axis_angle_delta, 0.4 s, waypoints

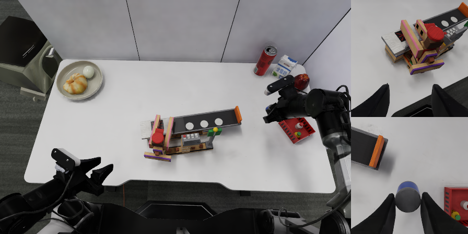R 325 -294 235, 38 10 -92, 50 -86 11, 23. L 122 212 261, 60 -48 -64, -43 -87 25, 40. Camera 2 0 859, 42 3 -91, 4 -100 -1

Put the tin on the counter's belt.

right position: -1.1 5.3 1.7; rotation: 0.90 -0.44 -0.01 2.9; gripper: 0.0
left position: 0.0 0.0 0.0; rotation: 0.11 0.68 0.72 0.1; gripper: 4.0
